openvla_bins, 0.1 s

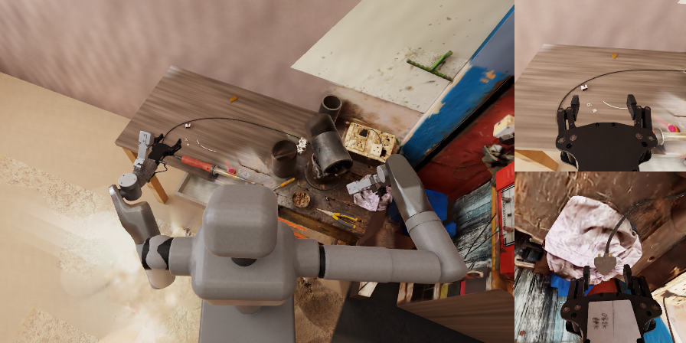R 482 61 1254, 14 26 96, -28 -92 29, 49. L -336 -121 1181, 32 -69 65, 95 27 -17, 70. Camera 1197, 2 -46 -89

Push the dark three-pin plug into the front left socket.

128 128 129 128 128 128 182 128 128 128 128 128 128 255
